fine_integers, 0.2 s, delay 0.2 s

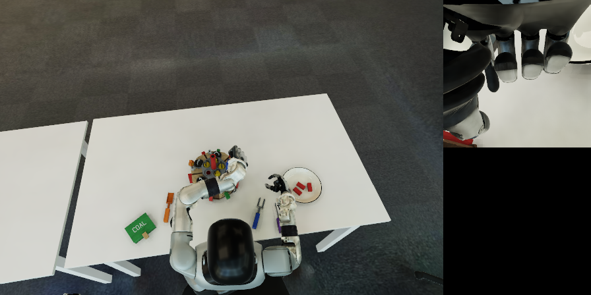R 367 -190 82, 41 74 -53, -84 53 9, 31, tips -13 -75 136, -14 -118 135, 2 -82 86, 16 -84 82, 28 -86 76. L 386 -28 224, 14 32 -94, 87 -49 -4, 13, tips 17 84 132, 14 110 131, 17 82 84, 30 83 78, 44 87 71. Camera -136 10 1121, 56 0 -83, -2 -100 -2
36655,-18950,8215,-10188,19591,6725,3067,-1269,-7509,13595,-1367,-11831,13452,157,-8241,8576,1563,-8398,8169,2829,-8639,7583,38617,-2812,22449,-25031,-14593,-4194,1272,1681,8377,13198,1373,10979,13122,1704,8167,8443,3019,8326,7827,4380,8678,7107

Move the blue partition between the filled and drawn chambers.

36662,-18957,8195,-10173,19610,6725,3353,-1243,-7596,13567,-1365,-11822,13451,160,-8238,8587,1561,-8400,8158,2829,-8639,7583,39539,-2366,21755,-24737,-15226,-4563,0,1682,8373,13201,1378,10931,13102,1704,8168,8442,3015,8329,7815,4380,8678,7106
